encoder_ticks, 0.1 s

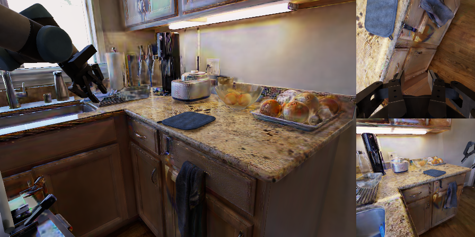R joints -167 -99 124 -145 -97 88, 464 211 175, 52 -2 -85, -83 -22 -51, 41. Camera 94 -483 316, 71 63 -31, 65 -76 -4
147,919,3457,393,939,3051,41

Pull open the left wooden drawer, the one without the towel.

302,1139,3435,122,765,3303,41
